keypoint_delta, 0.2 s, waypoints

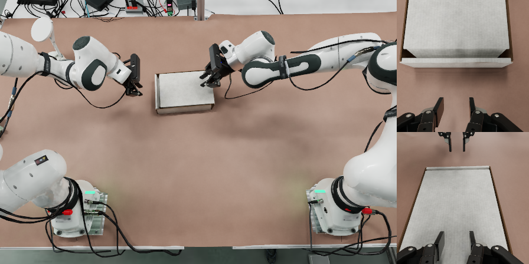R 9 945 601, -70 71 -7, -9 1 100, 40. L -289 963 565, 32 95 1, 8 -2 -100, 40. Camera 1037, -1 94 34, 100 1 0

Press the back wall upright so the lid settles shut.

R547491492500503510502501501 L515515507497501506498501497
